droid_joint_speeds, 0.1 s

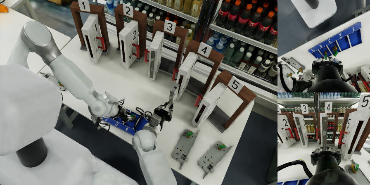R joints -48 40 -19 117 57 -8 52, 553 -205 118, 94 -2 -34, -2 -100 0, 20. L joints -37 -73 95 -116 42 0 51, 408 -52 64, 41 -22 -88, 48 88 0, 30. Camera -13 -343 1179, 44 25 -86, 50 -87 0

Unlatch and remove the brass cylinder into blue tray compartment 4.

[0.00, 0.00, 0.00, 0.00, 0.00, 0.00, 0.00, 1.00, -0.04, 0.03, -0.02, -0.05, -0.01, -0.01, 0.01, 0.66]
